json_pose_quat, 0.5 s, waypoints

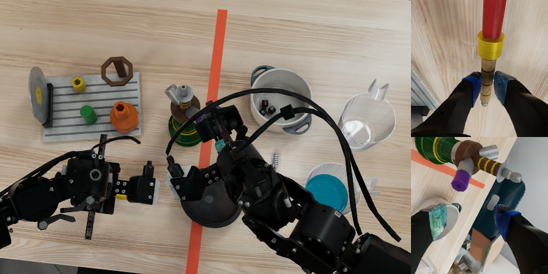R 308 -15 185, 65 36 -66, 50 45 74, 46. L 217 170 37, 10 11 -99, -99 -2 -10, 13. Camera 58 -32 897, 31 4 -95, 12 -99 0
{"right": {"position": [0.308, -0.015, 0.185], "rotation": [0.233, 0.405, 0.817, 0.337], "gripper": 0.046}, "left": {"position": [0.217, 0.170, 0.037], "rotation": [0.072, -0.714, 0.696, 0.004], "gripper": 0.013}}

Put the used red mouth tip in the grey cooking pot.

{"right": {"position": [0.274, -0.001, 0.164], "rotation": [0.019, 0.582, 0.738, 0.342], "gripper": 0.035}, "left": {"position": [0.253, 0.105, 0.086], "rotation": [-0.021, -0.631, 0.747, -0.207], "gripper": 0.000}}
